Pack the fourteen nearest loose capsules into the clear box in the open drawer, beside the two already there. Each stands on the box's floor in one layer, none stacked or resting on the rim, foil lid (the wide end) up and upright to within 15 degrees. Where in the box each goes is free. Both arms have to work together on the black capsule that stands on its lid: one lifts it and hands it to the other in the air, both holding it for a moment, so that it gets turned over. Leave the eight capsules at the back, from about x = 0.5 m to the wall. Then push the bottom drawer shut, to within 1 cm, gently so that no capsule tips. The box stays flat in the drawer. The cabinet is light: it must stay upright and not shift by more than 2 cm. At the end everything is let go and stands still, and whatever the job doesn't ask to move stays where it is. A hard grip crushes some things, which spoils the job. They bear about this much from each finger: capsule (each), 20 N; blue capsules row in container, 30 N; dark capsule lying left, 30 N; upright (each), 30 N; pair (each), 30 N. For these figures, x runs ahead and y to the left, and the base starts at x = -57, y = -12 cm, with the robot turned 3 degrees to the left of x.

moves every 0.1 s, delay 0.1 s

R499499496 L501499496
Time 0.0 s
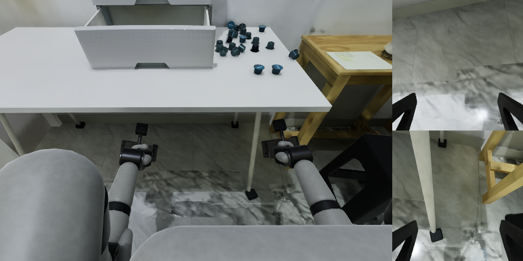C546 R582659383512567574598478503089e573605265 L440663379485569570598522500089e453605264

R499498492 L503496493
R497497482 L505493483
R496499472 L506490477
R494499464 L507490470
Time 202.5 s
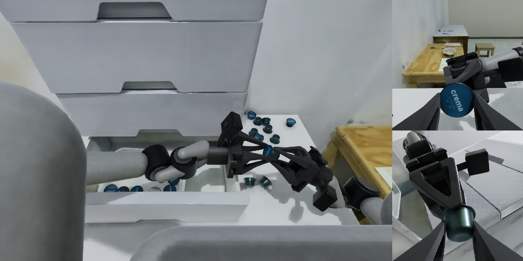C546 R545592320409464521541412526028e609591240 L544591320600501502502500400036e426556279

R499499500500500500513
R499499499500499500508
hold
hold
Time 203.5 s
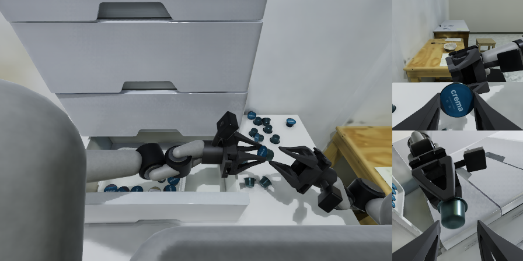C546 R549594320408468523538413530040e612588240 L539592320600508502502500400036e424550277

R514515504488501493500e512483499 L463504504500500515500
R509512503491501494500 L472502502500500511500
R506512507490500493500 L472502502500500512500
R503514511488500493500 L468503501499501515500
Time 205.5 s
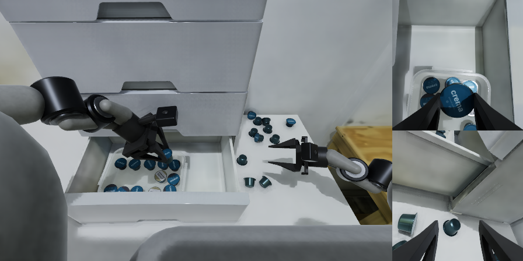C546 R555620340411537528507452587043e623562256 L478602324551586501502500400036e418515254

R499505511491500494500 L474506502500500511500
R497511512486501493500 L470512501499500514500
R497511515484501492500 L472520502499499513500
R498509516484501492500 L480525502500500509500
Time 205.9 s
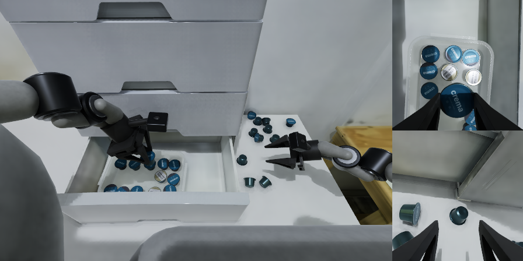C546 R555625345416551520503467594043e622563259 L467606325535594501502500400036e418515254

R499509517484501492500 L491528500500500504500
R497510515484501492500 L495529498
R494511514487500493500 L498521499
R493511513488500493500 L499514499
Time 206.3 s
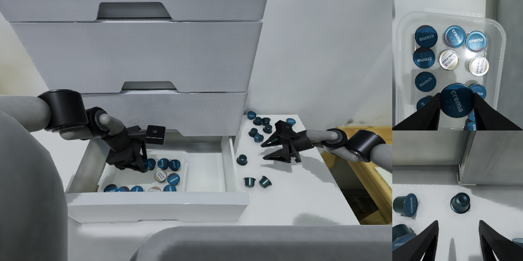C546 R555631351424565509503489599043e618567265 L465617325531595501503500400036e418518257

R490512510491500495500 L500506500
R487509507495500498500 L500502499
R488509504497500499500
R491508500
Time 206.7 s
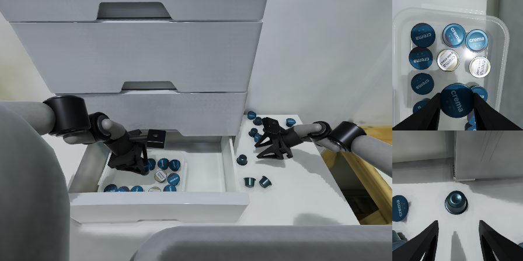C546 R551636354428569504504498600043e614571270 L465618325531595501503500400036e418519258

R492505500
R493505500
R493505500499499499500
R495504500
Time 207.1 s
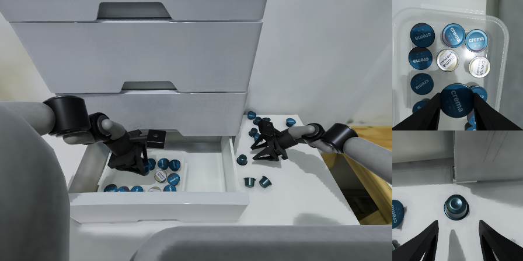C546 R549638354428569503503498600043e613573271 L465618325531595501503500400036e418519258

R495503500
R495503499
R495502499
R498501499
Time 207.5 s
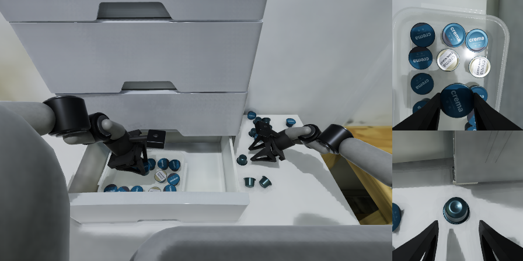C546 R547639354428569503503498600043e612574272 L465618325531595501503500400036e418519258

hold
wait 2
R498502499 L500502500
R496503499 L500506500
R492506500 L501514499501500500500
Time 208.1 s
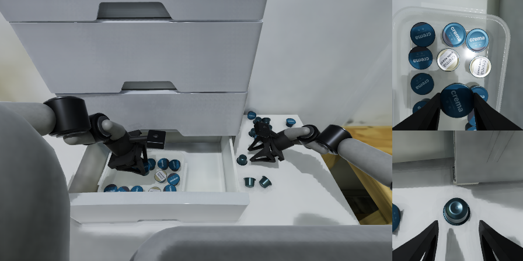C546 R547640354428570503503499600043e611575272 L465619325531595501503500400036e418520259

R490508501 L502519498501501499500
R489509500 L502522497501501498500
R490507501 L501519498
R493506501 L501513498
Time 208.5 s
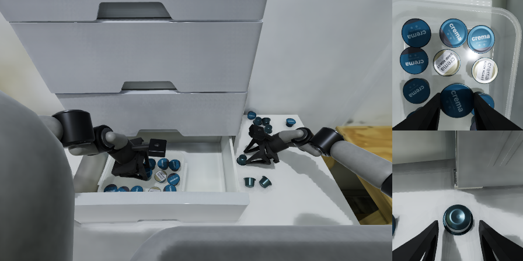C546 R544643354429570502502499600043e609577273 L465627325532595503502503400036e417523261

R495504501 L502510500
R496502501 L501509501
R496502500 L500509500501500499500
R498501500 L500504500
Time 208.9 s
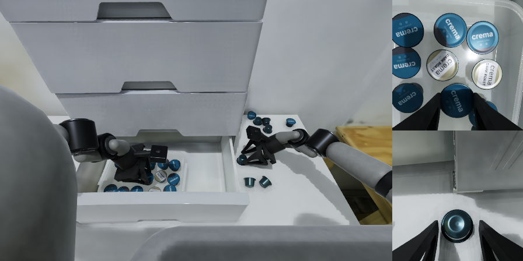C546 R542645354428570502502499600043e608578273 L465632325533594504502503400036e417526263

R499500500500501500495 L500504500
R500501500500501500495 L500505501
R499500500500500500495 L500506501
R499500500500500500495 L500504501
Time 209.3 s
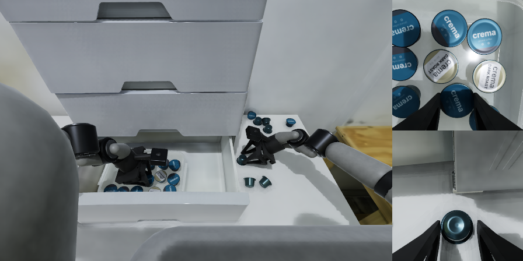C546 R542645354429570502502499600038e608578273 L465635324533594504502503400036e417528264

R499500500500500500495 L501502501
R499499500500500500495 L500500502500500500514
R499500500500500500495 L500499502
R499500500500500500495
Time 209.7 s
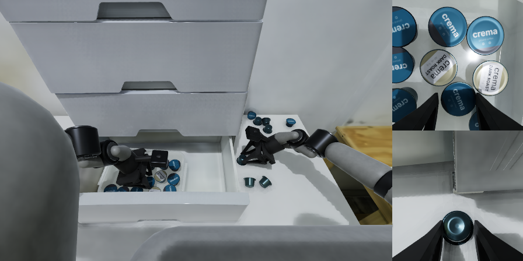C546 R542645354429570502502499600031e608578273 L465636324533594504502503400048e417529264

R499499500500500500495 L500499501500500500495
R500499500500500500495 L500498501
R500499500500500500495 L500498501
R500499500500500500495 L500498501
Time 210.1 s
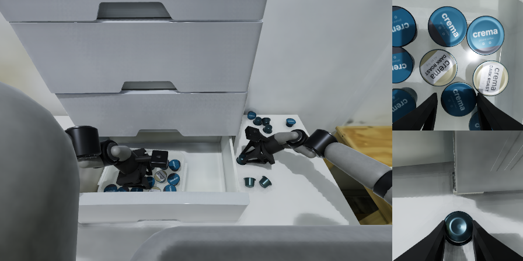C546 R541645354429570502502499600028e607579273 L465636324533594503502503400043e417529264

R500499500500500500508 L500498501
L500498501
hold
hold
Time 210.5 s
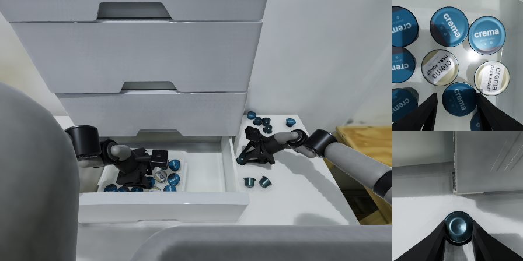C546 R541645354428570502502499600027e608578273 L465636325533594504502503400043e417529264

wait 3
R502496500500501501500 L500495499
R503492500500501502500 L501491499500500498500
R507483499498501505500 L500480499501500495500
R510475499498502507500 L500471499501501492500
R512468497498502510500 L499460499502501490500
R511467492496502513500 L498454499502501489500
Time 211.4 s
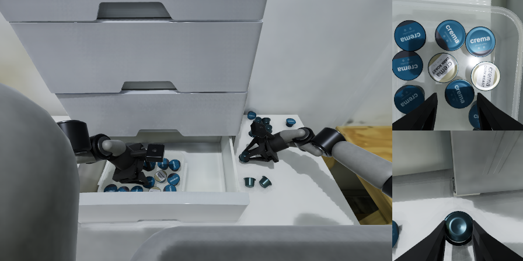C546 R543639354423564503505502600027e610576271 L466628324541591504501504400043e417525260

R508472486495503515500 L502452498502501488500
R505475484495504516500 L505453499502501487500
R502479483495503516500 L516462496502502487500
R501482483495503516500 L523471496502501487500
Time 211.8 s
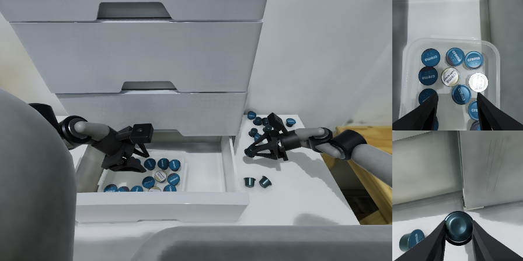C546 R546627349410543504510512599027e615574266 L469608324558581507500508400043e416517252

R500486487496502511500 L520481495501501490500
R500488488497501509500 L523487496501501491507
R500484490497502511500 L530490496502501490507
R501483489497502512500 L538489495502502488500
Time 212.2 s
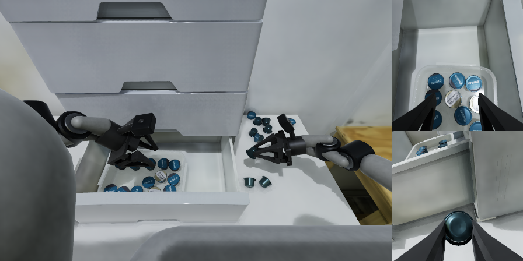C546 R545622345405530506512519597027e617573261 L477603324568573508499511401048e417517251

R500485486497502513500 L540492494501502487500
R500484486497502513500 L539493494501502487500
R500485487497502512500 L537494493501502488500
R500483487496502513500 L538493493501502486505
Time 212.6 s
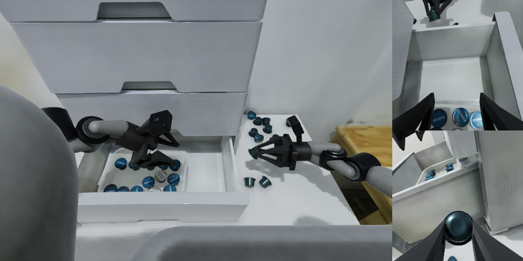C546 R545616340401511510513527595027e619573257 L493599323580560508498516401049e416521255

R499481486496502515500 L539492493501502483505
R500486488497502511500 L529495494500502487500
R500486488497502512500 L527496496501502486500
R500480487496503516500 L531493497502502482500
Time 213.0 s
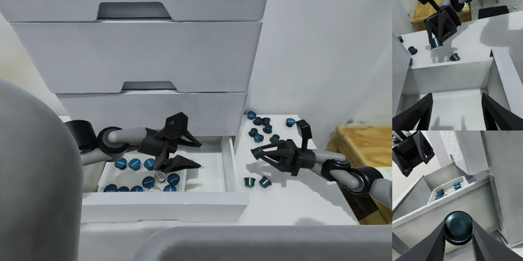C546 R545611336401493515512535593027e620572253 L506596321591542506498520402054e416529261

R499479484496504518500 L535494496502502480500e501538517
R500481484495504518500 L536494496502502480500e503542517
R500482484495503518500 L536496494501503481500
R500481485496503518500 L535497493501503483500
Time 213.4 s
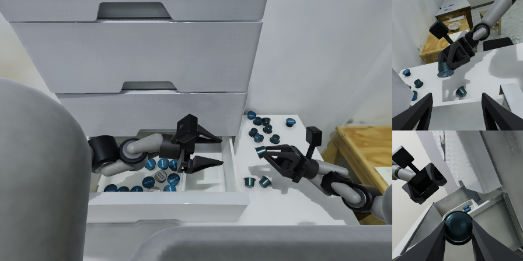C546 R545604331408470523507545589027e621572248 L521593320599515503500524403054e417541267

R500487490498502511500 L520497499501501491500
R500488490498502510500 L518497499500501494500
R500485490497502513500 L518498501501500495500
R499487489497501512500e499502490 L519498499501500495500
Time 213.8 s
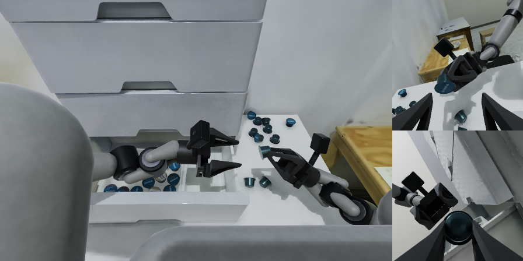C546 R546599327415455529503550586027e621572245 L529592320600504502501526403054e420551272

R500488490498502511500 L515499498500500497500
R500487490498502511500 L511501501
R500487491498502510500 L509501502
R500490494499501507500 L506501501
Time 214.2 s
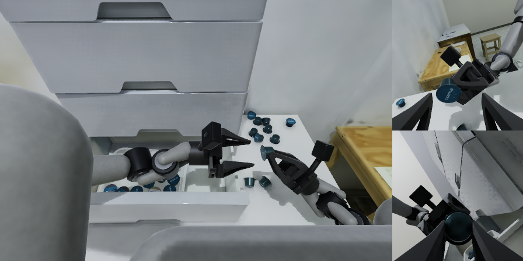C546 R546596324423446534499554584027e621573242 L534591319600501501501526404054e422555274

R500492494499501506500 L504502501
R501490494499501507500 L503502501
R500490493499501507500 L503501501
R500492495500501505500 L502502501
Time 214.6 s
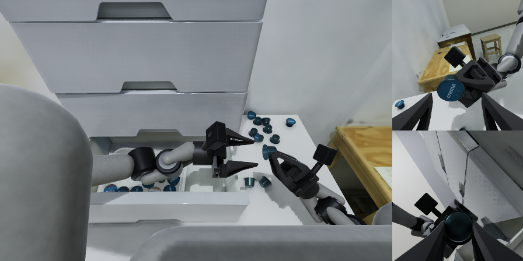C546 R546593322429440538496557582027e621573240 L536591319600501501501526404054e423556275

R500493496500500505500 L501502501
R500493496500500505500
R500494496500500503500 L500502501
R500495498e502495503 L500502501
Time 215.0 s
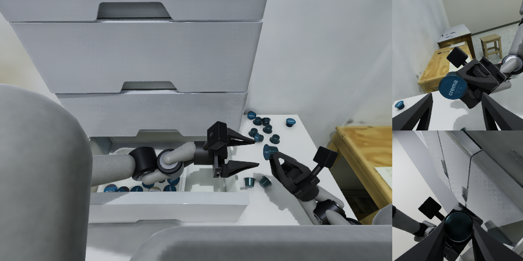C546 R546592321432438539494557582027e621573240 L537591319600501502501526404054e423556275

R500496499
R500495499
R501494500
R501496500
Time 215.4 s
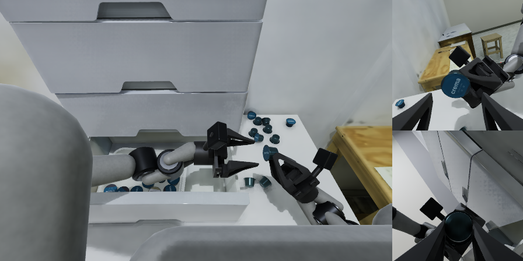C546 R546592321432438539494558581027e621573240 L537592320600501502502526404054e423556275

R501496500
R500497500
R500498500
R500498500
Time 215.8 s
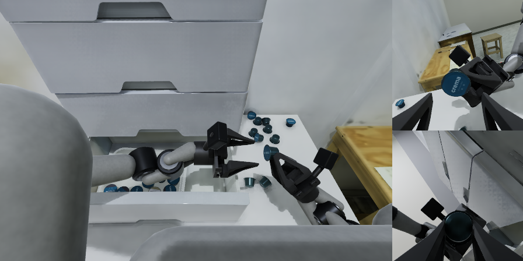C546 R546591321432437539494557582027e621572240 L537592320600501502502526404054e423557275

R500498500
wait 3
L502499500
L504498500
L508497500
L510497500
L509496499
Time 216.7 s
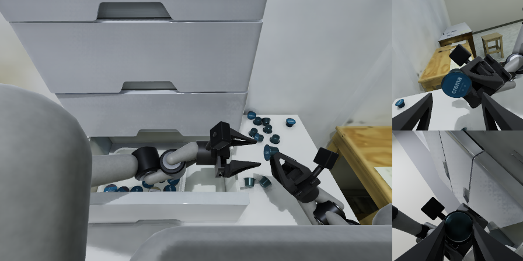C546 R546591321432437539494557582027e621572240 L539592320600501503502526403054e424557276

L507496499
L507497499
L508497499
L506497498
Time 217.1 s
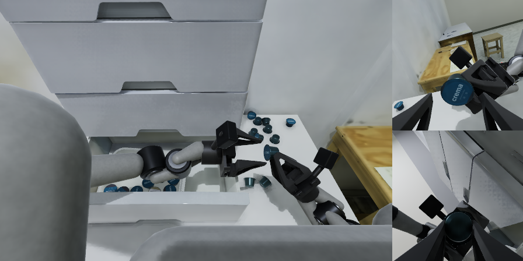C546 R546591321432437539494557582027e621572240 L541592320600501503502526403054e425559277

L504497498500501499496
L504498499
L503498499500500500495
L501498499500500500495
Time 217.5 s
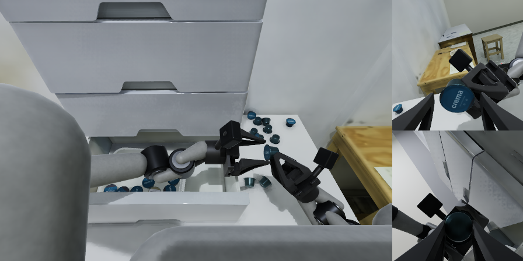C546 R546591321432437539494557582027e621572240 L543591320600501502502526403049e426559278

L500498499500500500495
L501498498500501500495
L501497498500501499495
L501497498500501499495
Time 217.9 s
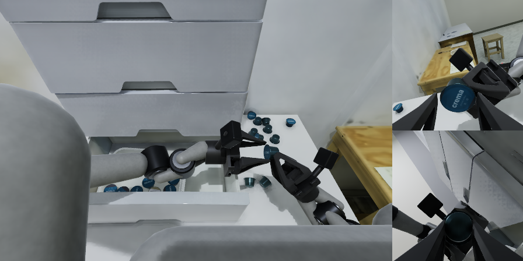C546 R546591321432437539494557582027e621572240 L543592320600501503502526403041e426560278

L501498499500500500495
L501498499500500500495
L500498500500500500495
L500499500500500500495
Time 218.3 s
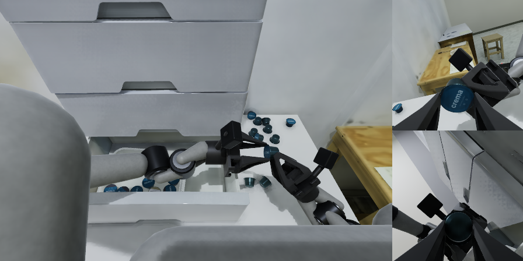C546 R546591321432437539494557582027e621572240 L543592320600501503502526403036e426560278

L500499500500500500495
L500498500500500500508
hold
hold
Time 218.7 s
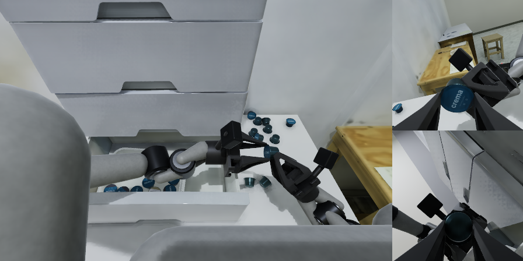C546 R546591321432437539494557582027e621572240 L543592320600501503502526403036e426560278

R500499500500500500514
R500499500500500500514
R500499500500500500509
hold
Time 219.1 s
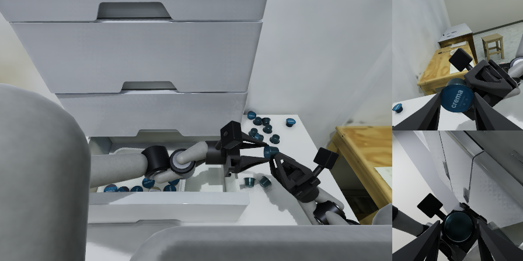C546 R546591321432437539494557582039e621572241 L543592320600501503502526403036e426559278

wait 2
R502501498500500499500 L497500500
R505504497501500497500 L493500500500500502500
R509510495502499493500 L484501501500499507500
R512515493502499490500 L477500502500498510500
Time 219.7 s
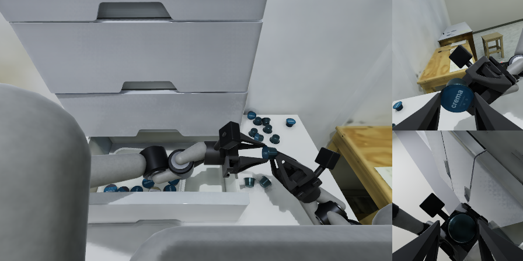C546 R547592320430438536494555583040e622569242 L541593320600505503502525403036e424556276

R514519493502499485500 L469500504500497513500
R512519493503499483500 L464502504499497516500
R508513496502499488500 L476500503499498510500
R503511498502499488500 L476500505500498511500
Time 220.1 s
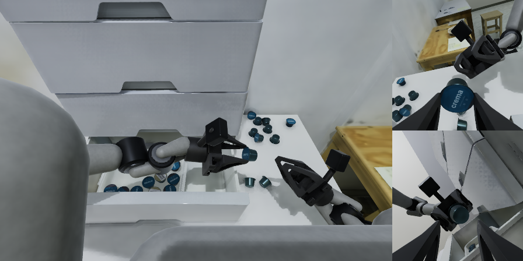C546 R552598318420451533503552586040e625562247 L529594321597523507501525403036e419543271

R501512499503498484500 L470502503499497515500
R503510501502499487500 L474499505500497511500
R503508502502499487500 L474499505500497511500
R501509503504499483500 L470503502499498515500
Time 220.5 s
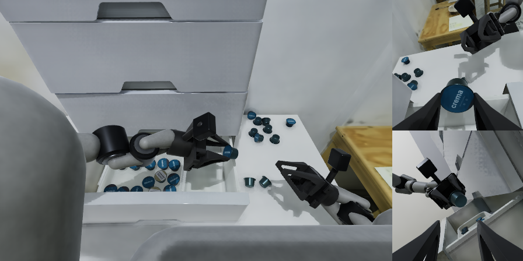C546 R552601317411464529510547588040e626556251 L519596321592539509500522402036e417533266

R501507503503500487500 L476499504500498511500
R502508503503500487500 L475499505500497511500
R502510503503499483500 L470501502499497515500
R503507503502499487500 L476498503500498511500
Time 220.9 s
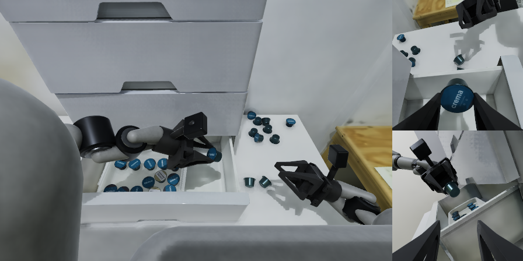C546 R551604318406478526516540590040e626550255 L509597322583554511500520402036e416527261

R502506503503499487500e500485506 L476498504501498511500
R501510502504499483500e499483507 L470502502499498515500
R503505505503500488500 L476499504500498512500
R504505505503499488500 L476499505501498512500
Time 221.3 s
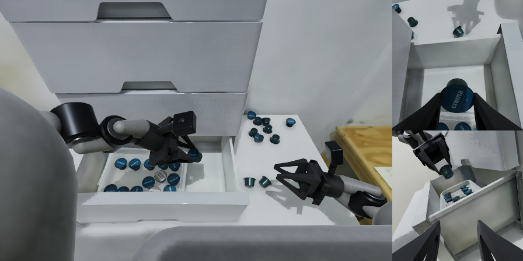C546 R552607318403497523521531593040e626542260 L496598324570570514501519402036e417519255

R503510503504499483500 L471501502500498516500
R502506503503499487500 L477499503500498511500
R501504503504499488500 L477499503500498511500
R501508503505499484500 L470502503499497516500
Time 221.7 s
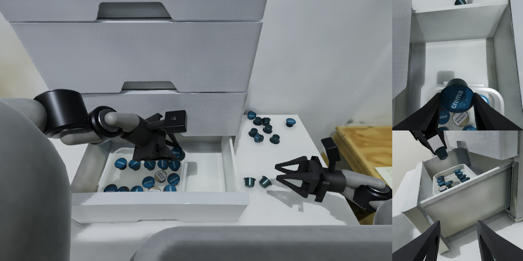C546 R553611319404513523525522594040e625536263 L487600324557581514500517401036e417515252

R501505502503499488500 L478499503500498511500
R501504504503499488500 L479498503501499510500
R502509503504499483500 L470501502500498515500
R501504502503498488500 L478499503500498511500
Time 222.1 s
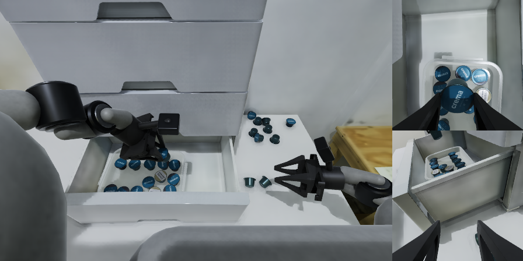C546 R553614319407529522527514595040e623531266 L477601325542590515501516401036e418513250

R502504503503498488500e497487501 L480499503500498511500
R502509503504499483500e496485502 L471502503499497516500
R501503505504500489500 L480500502499499511500e505492501
R502505504504499489500 L486503503500500508500e505494505
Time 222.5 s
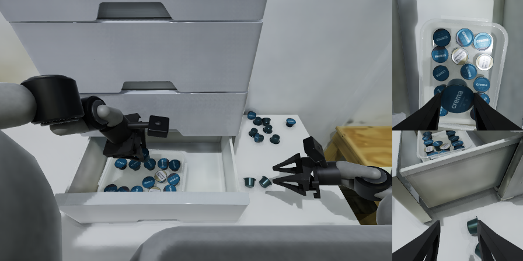C546 R552616320413544521526504597040e621525268 L466603325523596514502514401036e418512249

R503512504504499483500 L477506509500498512500
R501513505505498480500 L477515511501498512500
R501513506506498481500 L485523508500499508500
R502515507506498481500 L493527507499500504500
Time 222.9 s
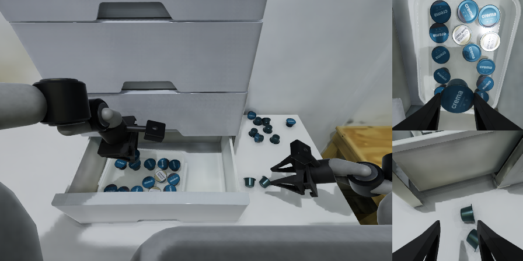C546 R553622323427564524523490597040e619521271 L458609327508599514502514401036e420513254

R501517506505498481500 L497527507
R499520504504498483500 L500519505
R498521504504498484500 L500512504
R496520503502499489500 L500504504
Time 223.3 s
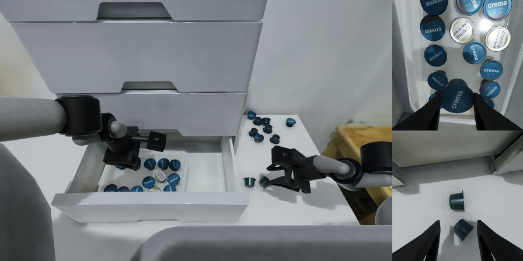C546 R553629326445579527515477596040e618523274 L457617329507599513502513401036e419516259

R495518502501500494500 L499501503
R496516501500501496500 L500499503
R499510501e496505509 L500499503
R501508503e495502510 L500499503
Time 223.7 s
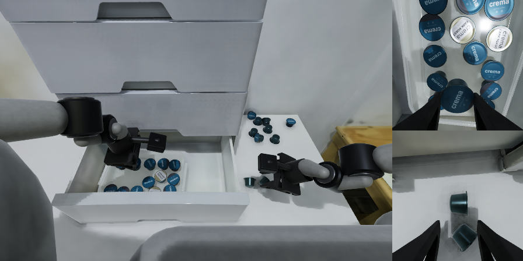C546 R550634326449582526513477596040e618529277 L457618329507599513502513401036e419517260

R499507505 L500499502
R497507503 L499499502
R498508502501501499500 L500498501
R500507503 L500498501
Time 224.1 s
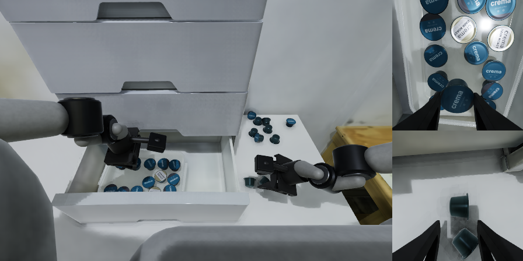C546 R549637327449582527512476596040e617530279 L457618329506599513502513401036e419517260

R500506503 L500498501
R500506504e494501509
R501504503e495498508
R501501502
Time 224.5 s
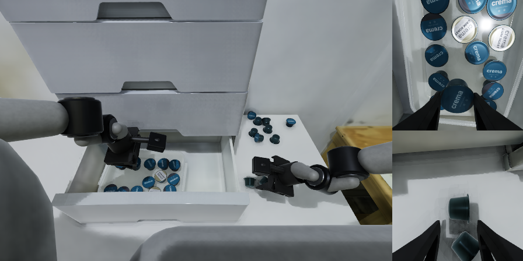C546 R548639327451583527512476596040e616532281 L457618329506599513502513401036e419517260

R501500503
R501500503
R501499502
R501499502
hold
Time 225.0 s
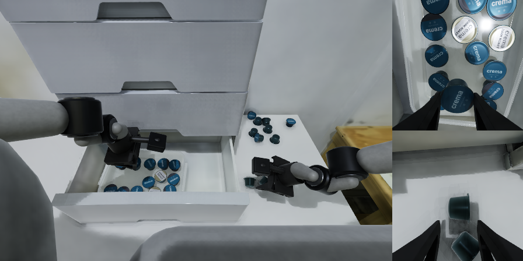C546 R548639328451582527513476596040e615531282 L457618329507599513502513401036e419517260

hold
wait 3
R499501501 L501502500
R497503502 L501506501
R494506503 L500514502
